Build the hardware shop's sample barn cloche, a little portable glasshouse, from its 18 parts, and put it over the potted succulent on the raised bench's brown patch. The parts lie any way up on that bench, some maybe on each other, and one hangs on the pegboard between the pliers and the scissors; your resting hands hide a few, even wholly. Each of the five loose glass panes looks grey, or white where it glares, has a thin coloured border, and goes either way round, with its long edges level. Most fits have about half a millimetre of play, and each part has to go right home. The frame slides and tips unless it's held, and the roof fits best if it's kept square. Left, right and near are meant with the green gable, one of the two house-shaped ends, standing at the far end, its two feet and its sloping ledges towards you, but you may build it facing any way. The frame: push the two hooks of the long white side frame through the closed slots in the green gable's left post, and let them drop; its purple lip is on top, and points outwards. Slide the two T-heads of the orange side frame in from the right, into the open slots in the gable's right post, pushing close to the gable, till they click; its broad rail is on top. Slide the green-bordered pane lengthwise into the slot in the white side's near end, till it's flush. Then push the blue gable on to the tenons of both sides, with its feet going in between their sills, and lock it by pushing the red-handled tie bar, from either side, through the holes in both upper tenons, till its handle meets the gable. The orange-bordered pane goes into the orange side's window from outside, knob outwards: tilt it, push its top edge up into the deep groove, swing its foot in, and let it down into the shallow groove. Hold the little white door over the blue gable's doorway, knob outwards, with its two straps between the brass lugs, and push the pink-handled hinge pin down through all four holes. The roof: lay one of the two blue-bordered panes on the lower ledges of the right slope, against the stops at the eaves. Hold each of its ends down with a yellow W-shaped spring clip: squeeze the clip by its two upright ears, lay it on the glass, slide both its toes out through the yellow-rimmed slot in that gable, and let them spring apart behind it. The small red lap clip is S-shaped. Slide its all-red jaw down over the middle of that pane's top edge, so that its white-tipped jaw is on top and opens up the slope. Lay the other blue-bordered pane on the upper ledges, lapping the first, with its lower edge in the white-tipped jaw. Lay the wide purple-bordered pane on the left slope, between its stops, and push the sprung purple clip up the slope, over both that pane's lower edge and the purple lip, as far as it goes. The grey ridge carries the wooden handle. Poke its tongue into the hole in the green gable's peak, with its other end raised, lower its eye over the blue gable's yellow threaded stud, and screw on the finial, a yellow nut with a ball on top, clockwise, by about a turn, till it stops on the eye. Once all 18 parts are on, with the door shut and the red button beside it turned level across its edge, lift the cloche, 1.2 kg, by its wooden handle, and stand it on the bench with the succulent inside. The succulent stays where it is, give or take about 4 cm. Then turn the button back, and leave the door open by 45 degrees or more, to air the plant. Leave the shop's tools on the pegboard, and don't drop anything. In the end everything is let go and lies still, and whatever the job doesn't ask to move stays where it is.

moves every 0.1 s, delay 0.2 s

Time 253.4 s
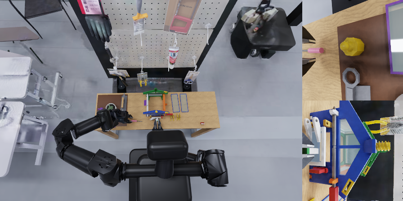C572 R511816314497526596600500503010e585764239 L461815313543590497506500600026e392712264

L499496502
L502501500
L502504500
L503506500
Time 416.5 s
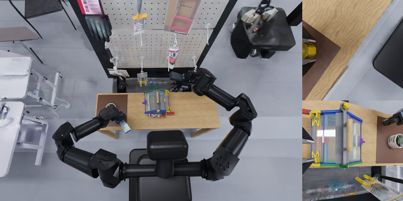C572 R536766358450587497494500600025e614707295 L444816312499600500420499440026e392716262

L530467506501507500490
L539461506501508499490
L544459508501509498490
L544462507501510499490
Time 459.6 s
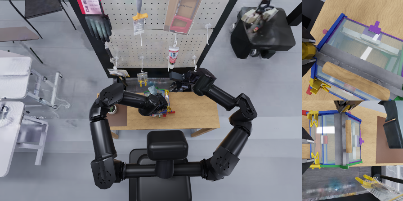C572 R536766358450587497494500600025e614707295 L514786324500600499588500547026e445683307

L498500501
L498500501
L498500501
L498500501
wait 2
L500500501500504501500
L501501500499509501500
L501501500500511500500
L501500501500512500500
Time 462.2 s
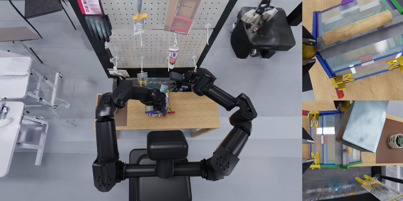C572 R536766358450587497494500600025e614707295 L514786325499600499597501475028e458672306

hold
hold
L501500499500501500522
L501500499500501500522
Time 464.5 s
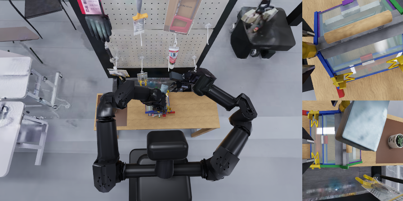C572 R536766358450587497494500600025e614707295 L514784324499600499598501480049e458669305

L501484503500489500500e483499500
L502486502500488499500
L501487503500488499500
L500486505500488500500
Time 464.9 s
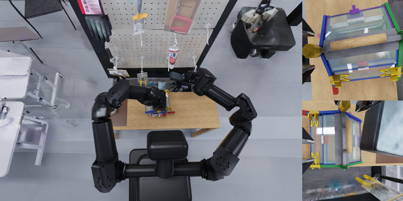C572 R536766358450587497494500600025e614707295 L514778325499600499600501498049e454667304

L500487506501489500500
L501487505501490500500e487503500
L500492503500494500500e488506502
L502499499
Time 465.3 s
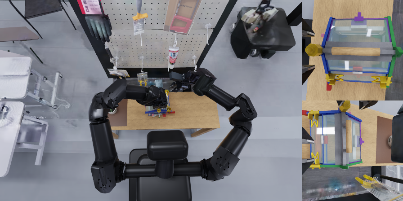C572 R536766358450587497494500600025e614707295 L514772328499600499599501515049e451666303

hold
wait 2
L500498501498495499500
L500496502496490499500
L499494504495487500495
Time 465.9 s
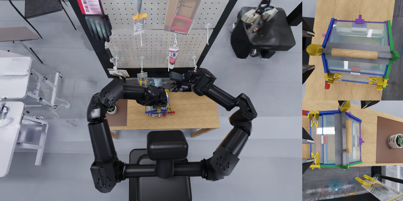C572 R536766358450587497494500600025e614707295 L514771327500600497598501519049e448667304

L499493504494484500495e487513503
L498493505494483499492e485516503
L500494503493483498492
L500493504493484499492
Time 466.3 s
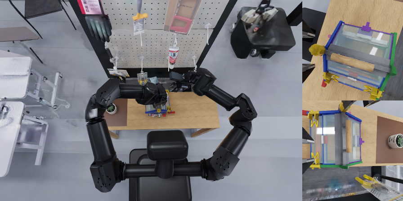C572 R536766358450587497494500600025e614707295 L513769329502599489591503540043e445670304

L499492505493483500494
L498493505494483500500
L499494505494484499500e490511501
L499495505493483499500e490513501
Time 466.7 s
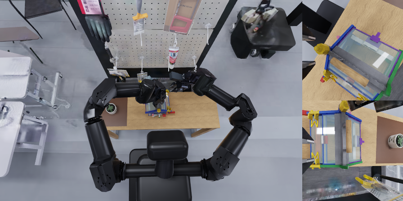C572 R536766358450587497494500600025e614707295 L513766330507598480579507561035e442672304

L500496504493483499500
L499495504494483499500
L498495504493483499500
L499496505493483499500
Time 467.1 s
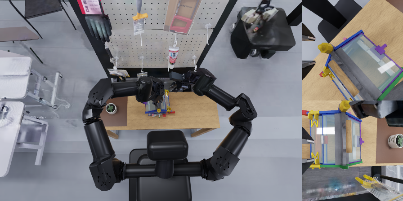C572 R536766358450587497494500600025e614707295 L512764331515595473561513578035e439675304

L499497505494483500500
L499498505494483500500
L499498505493483499500e494511501
L498499506493483499500e494512500
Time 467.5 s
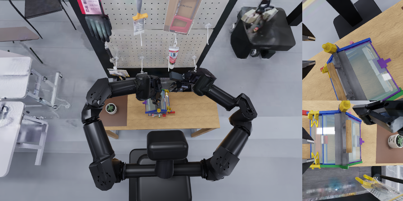C572 R536766358450587497494500600025e614707295 L512762332523592468540521589035e437677304

L499499505493483499500
L500499505494484499500
L499499505494483499500
L498499505493483500500
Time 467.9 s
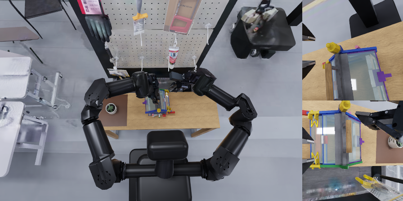C572 R536766358450587497494500600025e614707295 L511762334533588465517530594035e436681304

L498499506493483500500
L500500504497490499500
L500500502
hold
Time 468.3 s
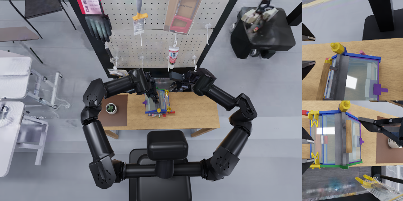C572 R536766358450587497494500600025e614707295 L511762336541585466497538593035e434683304

hold
L500500502497493500500
L499501503494486500500
L497501506493483500500
L498501506493483499500
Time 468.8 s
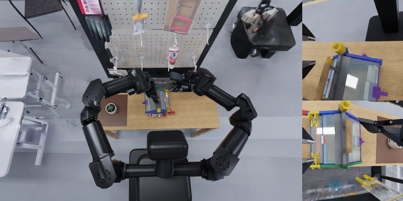C572 R536766358450587497494500600025e614707295 L511762336546583467485543589035e433685304

L498501506494483499500
L498501505493483500500
L498501505493483500500
L498502506494483499500
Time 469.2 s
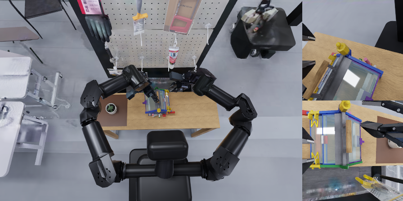C572 R536766358450587497494500600025e614707295 L510762337553579471467551579035e431688303

L497504506493483499500
L497504505493483500500
L497505506493483500500
L497505506493483499500
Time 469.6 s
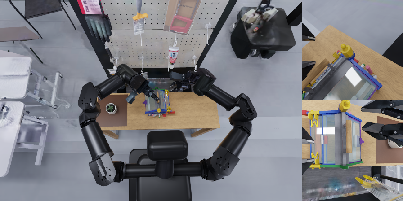C572 R536766358450587497494500600025e614707295 L510763339561576478449559563035e428692302

L497506506494483499500
L497506505494483500500
L497508504493484500500
L497509503493484500500e486516491
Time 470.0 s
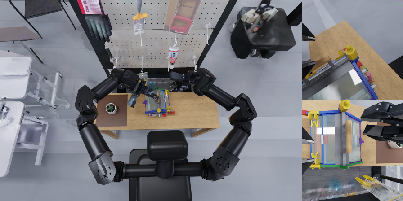C572 R536766358450587497494500600025e614707295 L509764342567573487437565542035e423697299

L497509503493483500500e484516489
L499508503493483498500
L498508503493484499500
L497510501493485500500
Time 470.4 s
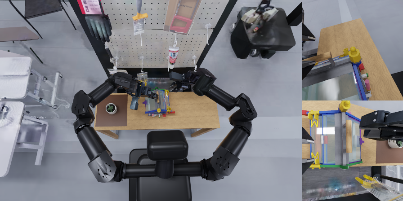C572 R536766358450587497494500600025e614707295 L508767344570571497430569518035e417702295

L499508501495488500500
L500507500496491500500
L502506500497494500500
L502506500498496500500
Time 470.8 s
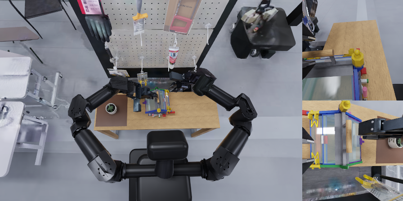C572 R536766358450587497494500600025e614707295 L508770345570571505429570499035e412705292

L503506500
L504507500
L506507500
L506507500
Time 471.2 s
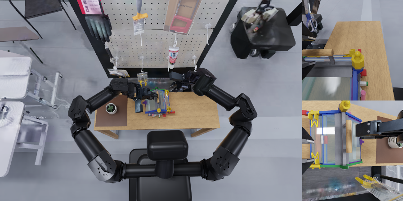C572 R536766358450587497494500600025e614707295 L509772345570571506429570495035e413706292

L505506500
L503504500
L501502500
hold
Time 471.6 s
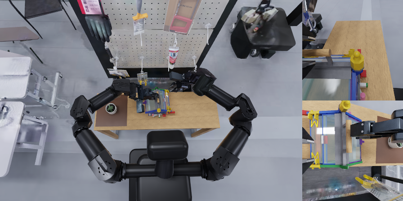C572 R536766358450587497494500600025e614707295 L511774345570571506429570495035e414707292

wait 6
L504505501
L506509501
L505508500
L504506501
L505505501
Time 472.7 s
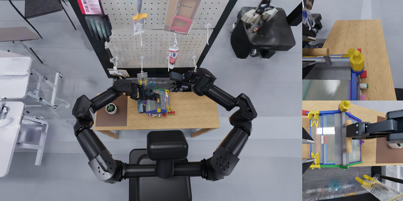C572 R536766358450587497494500600025e614707295 L512777345570571506429570495035e416708293

L504505500
L504505500
L505505500
L505505500
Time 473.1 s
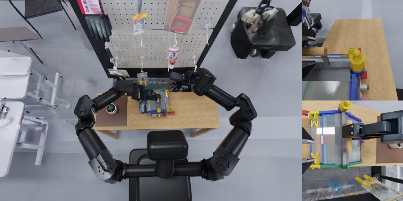C572 R536766358450587497494500600025e614707295 L514779346570571506429570495035e417710294

L502503500
hold
L500500500499499500465
L500500500499499500465
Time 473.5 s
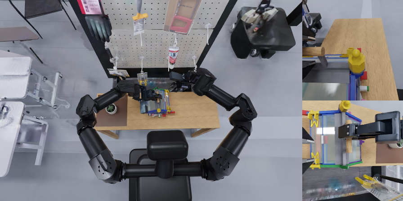C572 R536766358450587497494500600025e614707295 L516780346570571506429570495035e418710294

L500500500500500500478
L500499500500500500486
L500499500500500500486
L500499500500500500486
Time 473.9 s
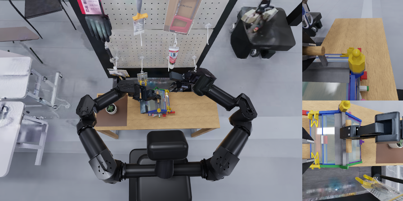C572 R536766358450587497494500600025e614707295 L516780346570571506429570494014e418710294

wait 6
L500492500
L500484500
L502468501
L504454504
L505448506502500496490
L502451506502500496490
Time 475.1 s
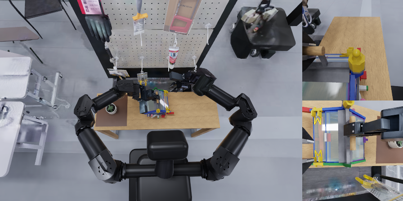C572 R536766358450587497494500600025e614707295 L514771344568573504427568493014e415706293

L492461503502500498490
L485466502
L476475502e482496488
L471482501501501497490e482499486
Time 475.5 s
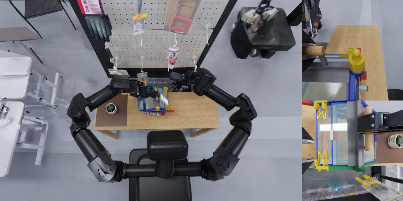C572 R536766358450587497494500600025e614707295 L510760344568573505427568493014e411702291

L477489501501501497490
L476491502
L472488501501500497490
L473490503
